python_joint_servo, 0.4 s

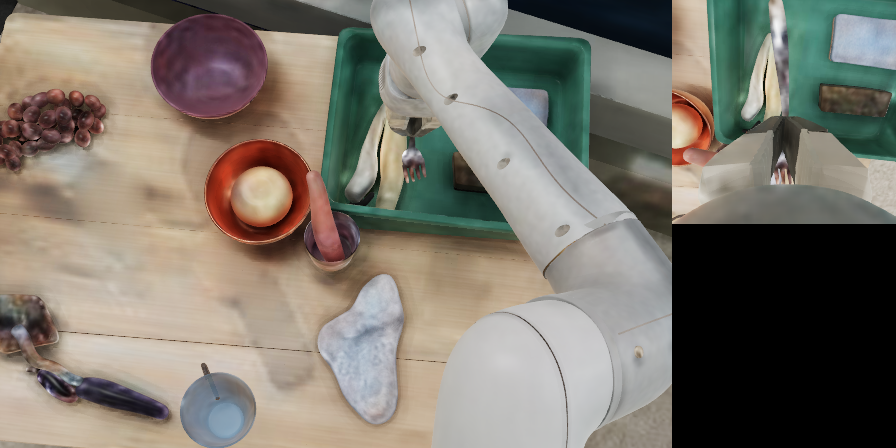R joints 1 58 40 47 -31 82 24, 715 -94 154, 1 0 -100, 7 -100 0, 6. Camera 217 -39 1242, 32 2 -95, 8 -100 0
arm.servo_j([0.015, 1.021, 0.706, 0.814, -0.537, 1.429, 0.427])
arm.gripper.move(0.006)

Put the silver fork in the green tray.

arm.servo_j([0.048, 1.247, 0.604, 0.565, -0.524, 1.405, 0.388])
arm.gripper.move(0.000)
